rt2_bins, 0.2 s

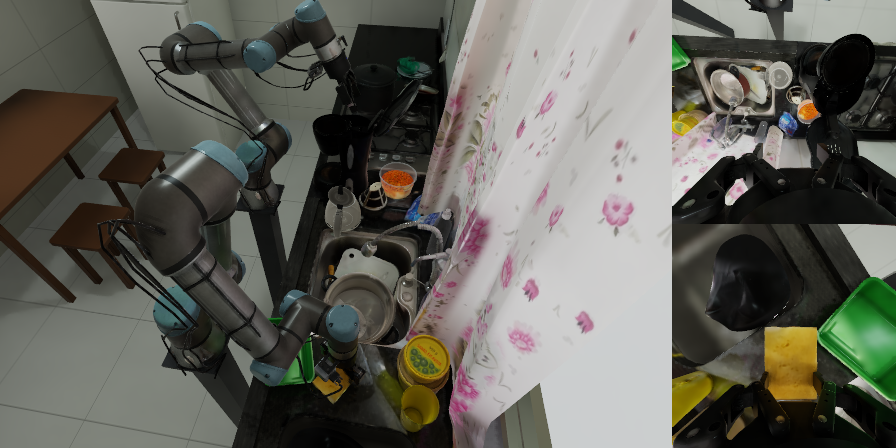R 425 -316 69, 0 0 -100, -84 55 0, 71. L 369 375 504, 47 0 -88, -2 100 -1, 88. Camera 470 -701 1150, -10 65 -75, 99 15 0

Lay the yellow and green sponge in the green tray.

0 128 128 128 128 128 128 166 128 128 128 128 128 128 0
